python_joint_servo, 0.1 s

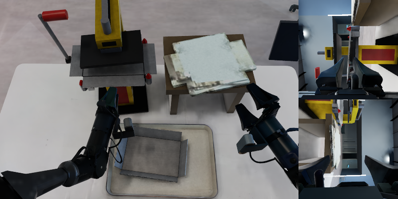R joints -8 70 -25 -48 -51 -55, 339 -228 275, 89 46 -1, 1 -1 100, 99. L joints -39 92 -30 -33 -63 108, 374 141 227, 99 -17 1, 1 0 -100, 28. Camera -3 2 878, 49 4 -87, 3 -100 -3
right.servo_j([-0.147, 1.221, -0.444, -0.836, -0.894, -0.964])
right.gripper.move(0.099)
left.servo_j([-0.688, 1.600, -0.526, -0.578, -1.094, 1.878])
left.gripper.move(0.028)

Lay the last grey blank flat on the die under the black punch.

left.servo_j([-0.639, 1.627, -0.565, -0.523, -1.068, 1.861])
